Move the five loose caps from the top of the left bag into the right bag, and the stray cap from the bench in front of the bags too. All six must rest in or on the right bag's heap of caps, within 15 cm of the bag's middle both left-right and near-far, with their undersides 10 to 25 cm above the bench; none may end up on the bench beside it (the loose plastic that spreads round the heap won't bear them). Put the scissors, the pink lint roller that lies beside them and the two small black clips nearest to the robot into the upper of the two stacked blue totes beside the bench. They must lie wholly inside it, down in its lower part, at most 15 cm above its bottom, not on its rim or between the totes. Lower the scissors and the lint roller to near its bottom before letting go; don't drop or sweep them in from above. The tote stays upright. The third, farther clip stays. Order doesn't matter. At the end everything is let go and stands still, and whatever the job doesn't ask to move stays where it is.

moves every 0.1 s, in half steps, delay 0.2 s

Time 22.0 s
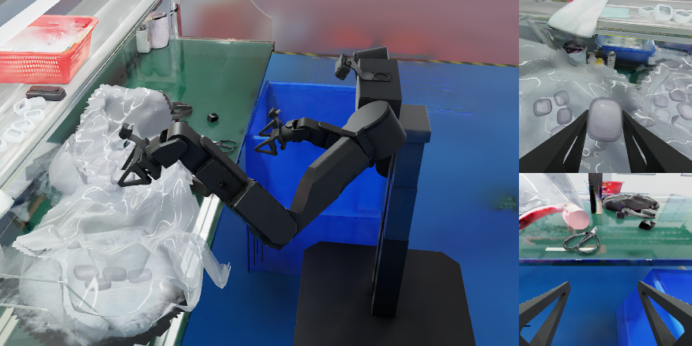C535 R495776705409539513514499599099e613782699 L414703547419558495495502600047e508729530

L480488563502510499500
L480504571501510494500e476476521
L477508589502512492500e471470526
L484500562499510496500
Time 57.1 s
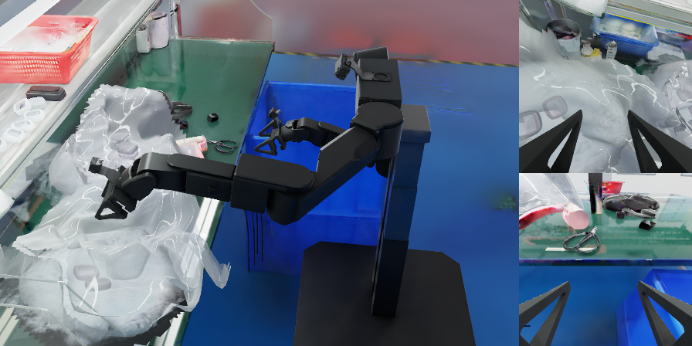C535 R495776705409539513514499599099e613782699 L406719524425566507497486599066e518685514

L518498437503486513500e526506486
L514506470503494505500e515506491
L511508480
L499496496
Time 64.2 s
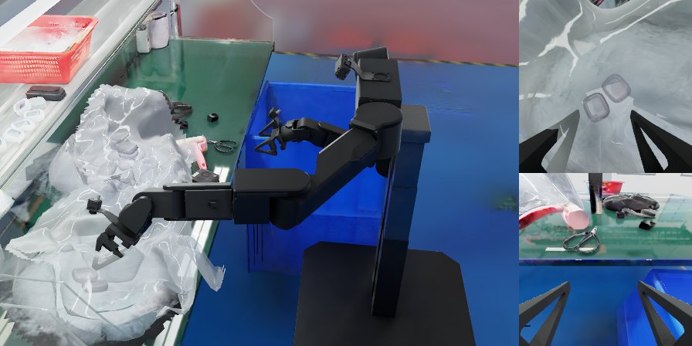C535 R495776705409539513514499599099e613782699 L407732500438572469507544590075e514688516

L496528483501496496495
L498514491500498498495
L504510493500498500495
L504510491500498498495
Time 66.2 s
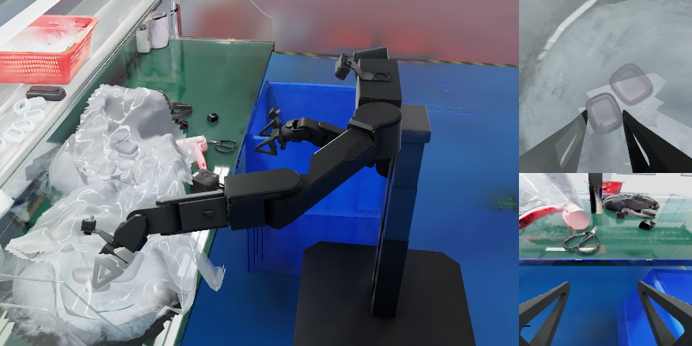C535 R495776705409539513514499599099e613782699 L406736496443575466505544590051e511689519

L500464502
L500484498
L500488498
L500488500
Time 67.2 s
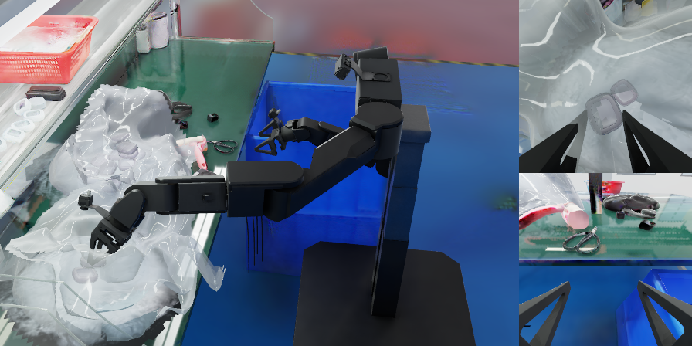C535 R495776705409539513514499599099e613782699 L405726499441573467505544589051e511685519

hold
hold
hold
hold
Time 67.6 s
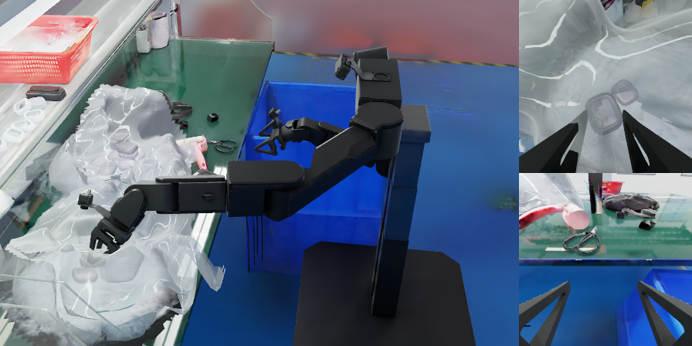C535 R495776705409539513514499599099e613782699 L405726499440573467505544589051e512684519

L498474541510508502500
L496448581518518502500
L493424610521524505500
L492422612519522505500
L495432610517520504500
L495432610515518506500
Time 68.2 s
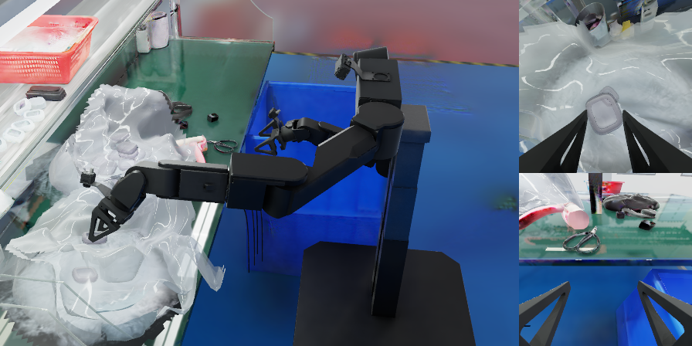C535 R495776705409539513514499599099e613782699 L405716511438576480513535593051e513682518

L494448606511516505500
L492462605509516504500
L493476599508514500500
L496486565506510500500
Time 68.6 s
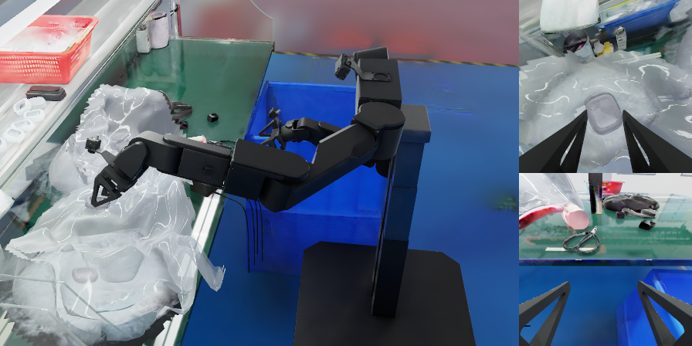C535 R495776705409539513514499599099e613782699 L405705528434575492520527594051e513679518

L495490567506510500500
L498500574507508498500
L499504595507512496500
L498506582505512497500
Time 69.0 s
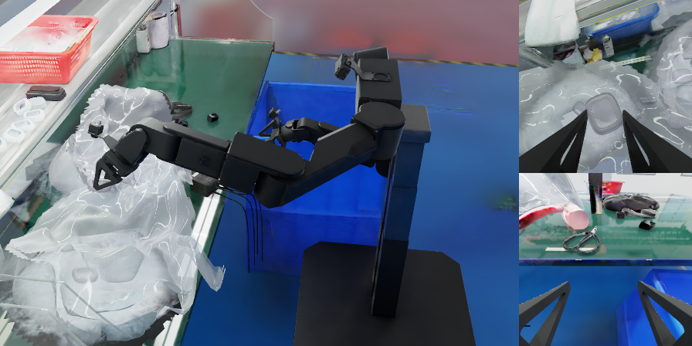C535 R495776705409539513514499599099e613782699 L404702539434575498524523594051e511679521

L497510576505510497500
L500518574505508495500
L500522591506512493500
L501522579504512493500
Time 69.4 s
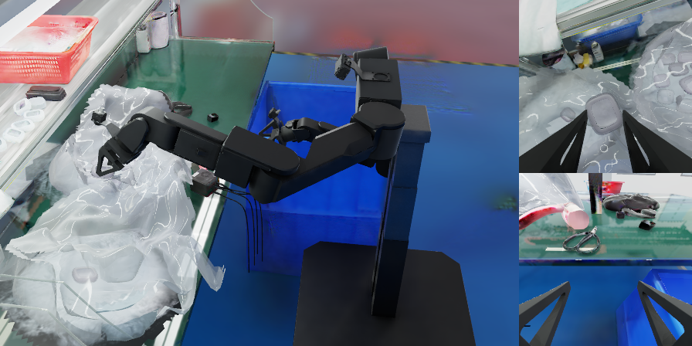C535 R495776705409539513514499599099e613782699 L404701551434575503528520594051e508679524

L500518574505510495500
L500520572508508494500
L501526587506510491500
L502522575503510495500
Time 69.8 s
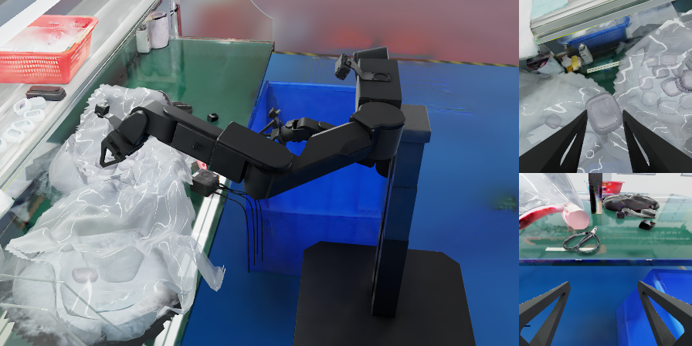C535 R495776705409539513514499599099e613782699 L403703564437577509532515593051e504679528

L504520575505510495500
L502520575508508494500
L501524585506510491500
L500520572504510493500
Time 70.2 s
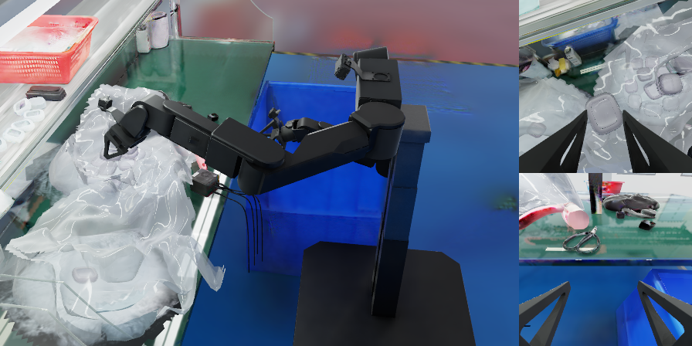C535 R495776705409539513514499599099e613782699 L403705576439578514536512592051e500680533

L501520568505508495500
L501522568508506494500
L503528579506508491500
L501522570506508493500
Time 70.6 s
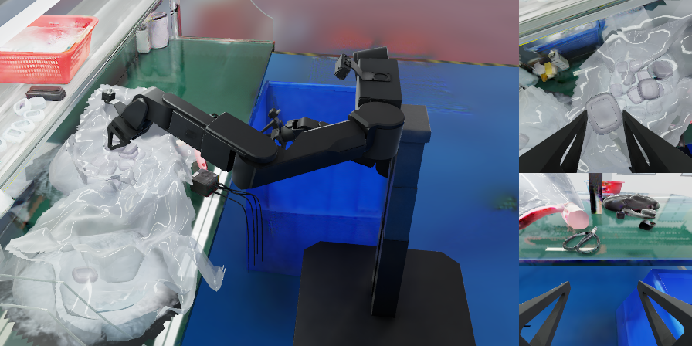C535 R495776705409539513514499599099e613782699 L403706588442579519541508591051e496680539

L501522570506508493500
L498524564508506494500
L496528571508506492500
L499524560504506493500e482500537
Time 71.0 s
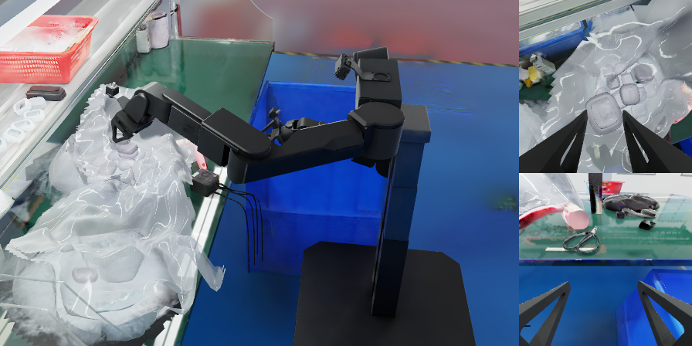C535 R495776705409539513514499599099e613782699 L403708600445580524546506588051e493681544

L500536558503504495500
L498552549501502494500
L500562556504504493500
L504570550502504492500
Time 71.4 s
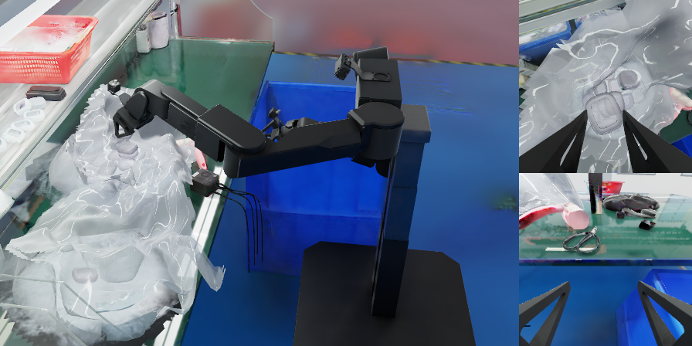C535 R495776705409539513514499599099e613782699 L403710611447580529549502587051e490682550

L505568530500502494500
L502542509499500496516
L503526503499500496516
L501518502499500498511
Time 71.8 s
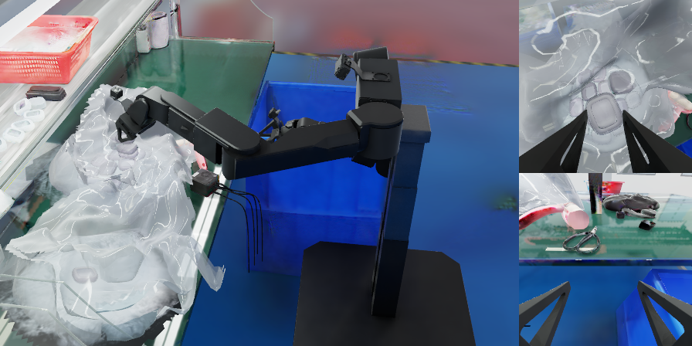C535 R495776705409539513514499599099e613782699 L403719618449580531551499586053e488685554

L501518502
L503518503
L503518503
L501514502
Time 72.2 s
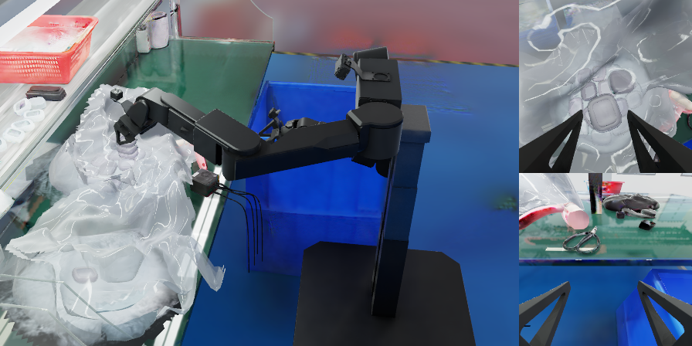C535 R495776705409539513514499599099e613782699 L403719618449580531551499586065e488686554

L507472496
L511426488
L506402460502500507500
L500396434503500513500
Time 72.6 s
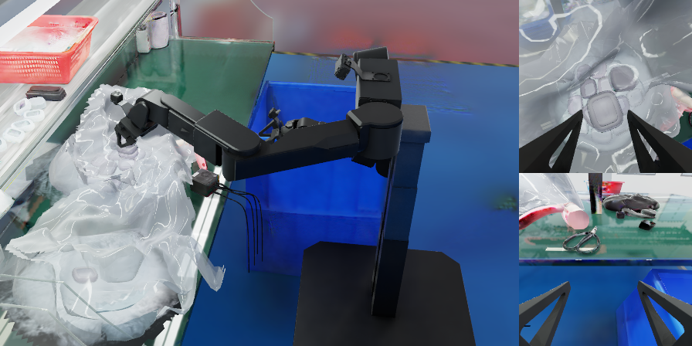C535 R495776705409539513514499599099e613782699 L404720617451582530550499586065e489685553

L500422403503498511500
L497430398503496511500
L500430409501498511500
L503420416503500511500
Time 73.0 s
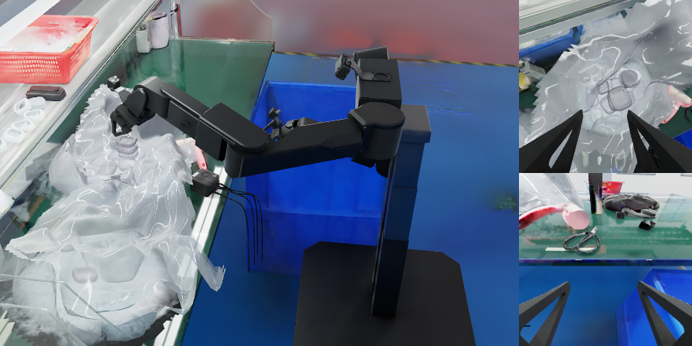C535 R495776705409539513514499599099e613782699 L403705602446579529550502587065e493678545

L498418411503498513500
L498424402503496511500
L496440417504494509500
L495452437504494507500
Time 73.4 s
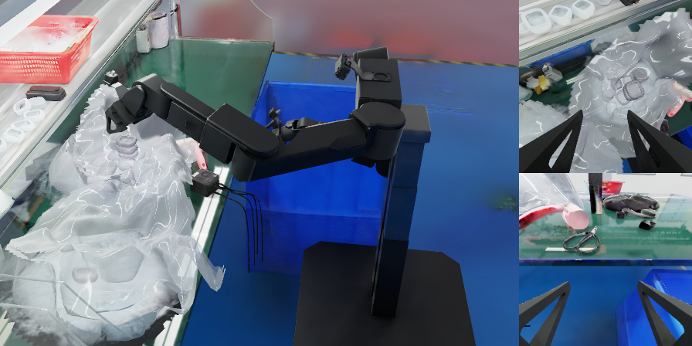C535 R495776705409539513514499599099e613782699 L404694591442576530552506585065e498676537

L499470471
L500480485
L500482492
L501482490
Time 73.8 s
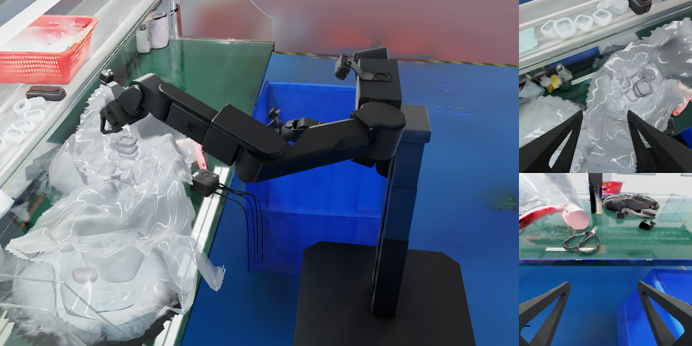C535 R495776705409539513514499599099e613782699 L404689582439574529550507586065e501674534

L500482492
L501482490
L502484492
L502492492
L501498496
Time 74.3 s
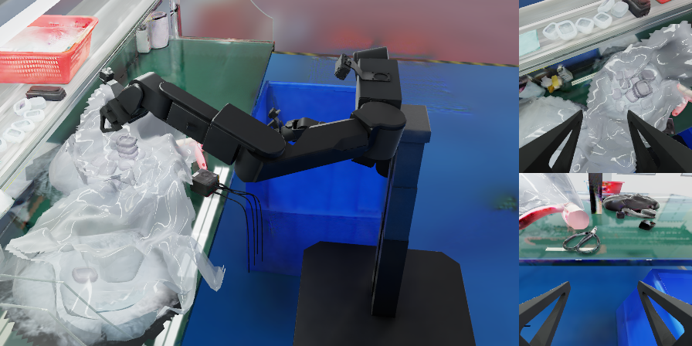C535 R495776705409539513514499599099e613782699 L404688581439573530550507586065e501674534

hold
hold
hold
L497506495502498500500e500504498
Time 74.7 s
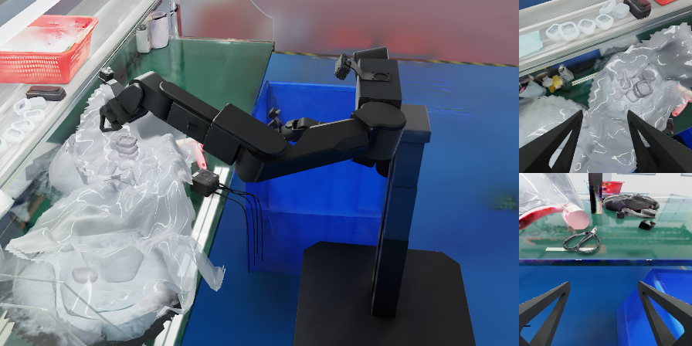C535 R495776705409539513514499599099e613782699 L404687580438573530550507586065e502674533

L486522474506486500500e501512494
L475548444511470499500e504526484
L467578411515458498500e506540477
L468606382514448495500e509552471
L476616360511438497500e514554469
L487614348508436502500e517554467
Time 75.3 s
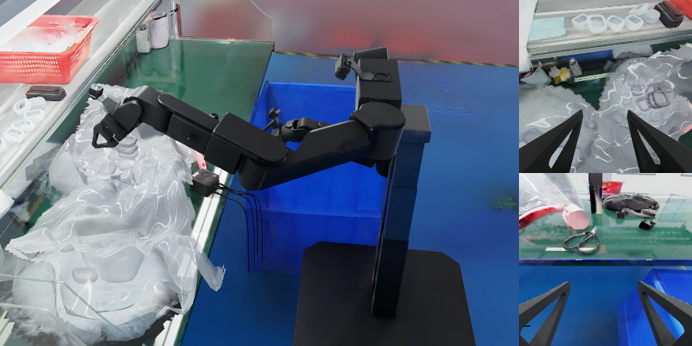C535 R495776705409539513514499599099e613782699 L398694568432570521528498596065e503678530

L506614338500436502500e521552466
L523610337496436501500e522548469
L536594357494444500500e521542472
L541574380491454502500e520534476
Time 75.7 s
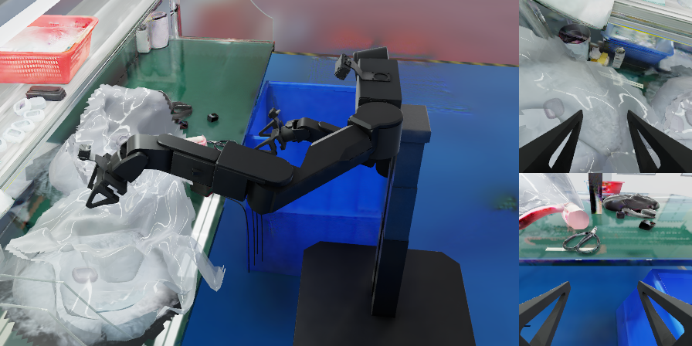C535 R495776705409539513514499599099e613782699 L396715534427568489479493597065e506688524

L537554412489468501500e517526482
L525536451492482500500e511516490
L509518488496494499500e503508497
L500508508
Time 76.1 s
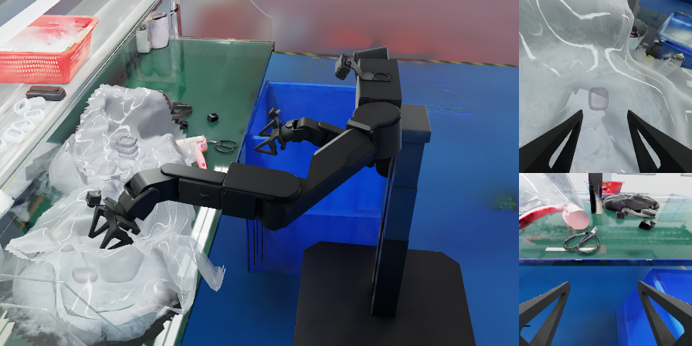C535 R495776705409539513514499599099e613782699 L403727510434565463449497586065e510693519

L499506512
L499506512
L499508512
L498508510
L498508508
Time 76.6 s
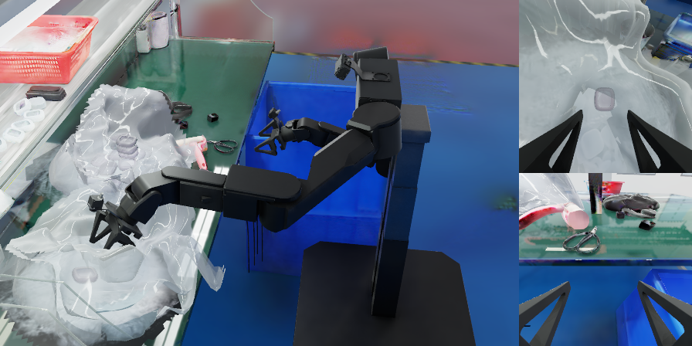C535 R495776705409539513514499599099e613782699 L404728508434565461448497585065e510694519

L501506504
L500502502
L499502504
hold
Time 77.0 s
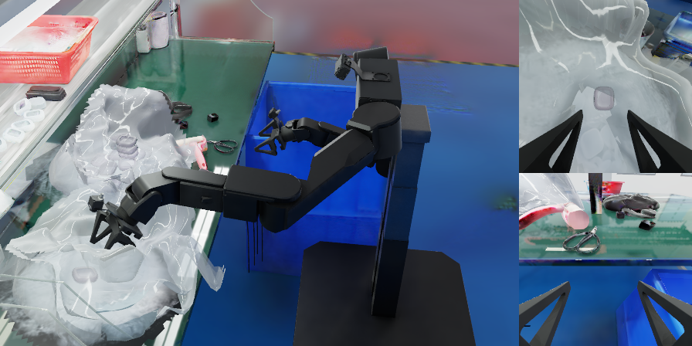C535 R495776705409539513514499599099e613782699 L404729509434565461448498585065e510694519

hold
L486524488
L472546480
L467564469502496499500
L465566468504494499500
L474548473504492499500
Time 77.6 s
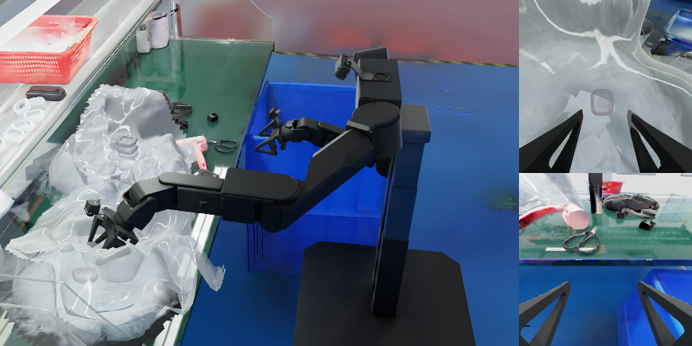C535 R495776705409539513514499599099e613782699 L400733508433563462450499587065e508696521

L483536477504492499500
L491516485504496499495
L499508489502496499495
L501500496502498500495
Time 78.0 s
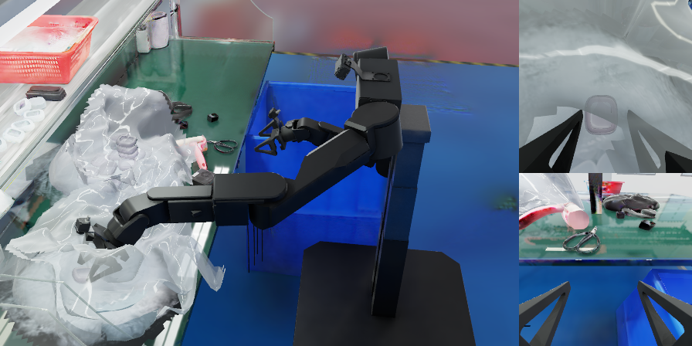C535 R495776705409539513514499599099e613782699 L395742504434564461449499586064e503699527

L500500500502498500495
L500500502502500500495
L500500500502498500495
L500500502502500500495
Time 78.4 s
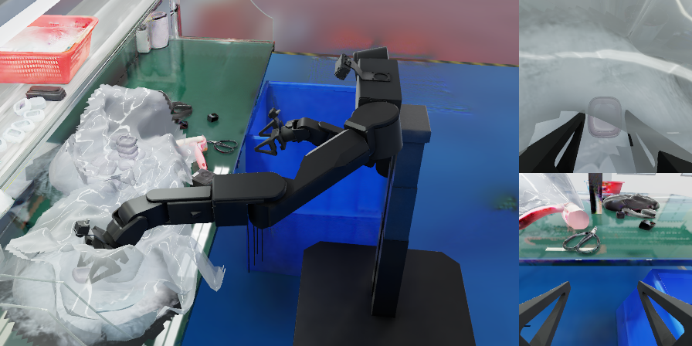C535 R495776705409539513514499599099e613782699 L395742503434564461448499586057e503699528

L498498501502500500495
L498498501502500500495
L498498500502500500495
L500500502500500500495
